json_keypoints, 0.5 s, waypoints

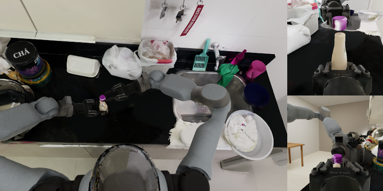R 423 95 402, -34 94 -4, 94 34 0, 28. L 420 101 284, 22 -84 -50, -97 -25 -1, 44. Camera -7 3 1296, 44 -11 -89, -6 -99 10
{"right": {"points": [464.4, -17.6, 406.1, 400.7, 86.9, 401.7, 446.1, 103.4, 401.7]}, "left": {"points": [394.1, 201.2, 344.5, 389.1, 92.9, 283.9, 450.7, 108.5, 284.3]}}

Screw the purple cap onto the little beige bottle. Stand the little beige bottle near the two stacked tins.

{"right": {"points": [461.8, -14.1, 395.1, 411.1, 95.1, 390.9, 429.9, 102.0, 390.8]}, "left": {"points": [394.1, 201.1, 344.7, 410.2, 98.3, 284.1, 429.6, 103.2, 284.2]}}
